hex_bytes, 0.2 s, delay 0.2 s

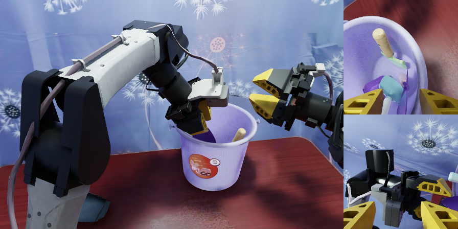R 176 253 506, -86 -13 50, 6 94 34, 45. L 75 345 524, 61 79 4, -26 25 -93, 34. Camera 563, 0 53 85, 100 0 0

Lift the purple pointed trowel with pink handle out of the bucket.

8008008008008008008447EC7F8841800800800A5F
